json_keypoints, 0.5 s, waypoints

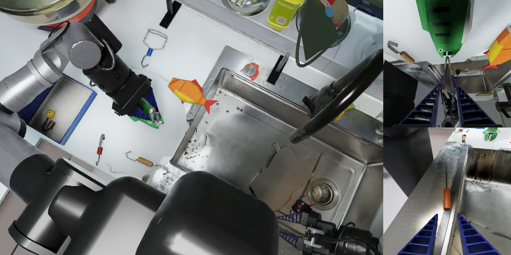R 151 -235 225, -23 84 -49, 97 26 0, 36. L 256 221 299, -10 -57 -82, 99 -16 -1, 30. Camera 116 23 1203, 17 9 -98, 47 -88 0
{"right": {"points": [178.4, -336.4, 283.9, 124.5, -242.5, 225.3, 178.2, -228.1, 225.3]}, "left": {"points": [268.0, 289.0, 396.6, 280.4, 216.6, 298.5, 231.5, 224.6, 298.9]}}

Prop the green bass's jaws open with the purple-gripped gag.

{"right": {"points": [178.0, -336.4, 284.0, 123.8, -242.5, 225.2, 178.2, -228.0, 225.3]}, "left": {"points": [268.4, 290.6, 382.5, 266.0, 219.7, 285.2, 246.3, 223.1, 285.2]}}
